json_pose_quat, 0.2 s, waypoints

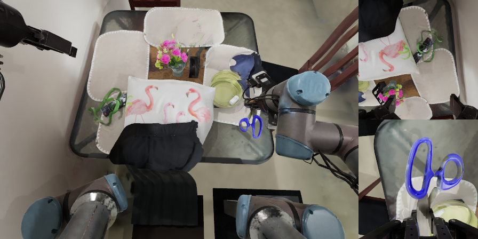R 396 -279 139, 34 -3 -94, 7 100 0, 22. L 405 317 412, 41 -16 -90, 28 96 -4, 88. Camera 74 5 760, 39 1 -92, 3 -100 0
{"right": {"position": [0.396, -0.279, 0.139], "rotation": [0.173, 0.036, 0.984, -0.008], "gripper": 0.022}, "left": {"position": [0.405, 0.317, 0.412], "rotation": [0.221, 0.134, 0.965, -0.050], "gripper": 0.088}}

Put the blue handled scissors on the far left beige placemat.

{"right": {"gripper": 0.000}, "left": {"position": [0.407, 0.307, 0.412], "rotation": [0.218, 0.142, 0.964, -0.052]}}
